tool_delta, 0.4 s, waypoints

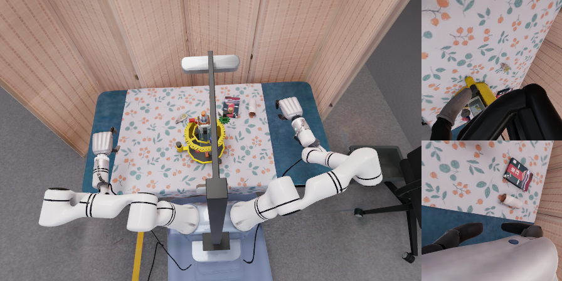R 311 952 670, -34 88 34, -24 -43 87, 26, tips -8 98 119, -22 119 148, -26 82 95, -39 82 75, -57 86 66. L -458 984 537, 41 74 52, -16 -51 85, 55, tips 19 87 125, 37 139 142, 39 81 90, 54 82 79, 65 87 60. Camera 1245, -1 88 48, 100 2 0

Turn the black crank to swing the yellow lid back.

R468458491490508512506t500500499i500499500 L500500500500500500504t500500500i500500500r500500500
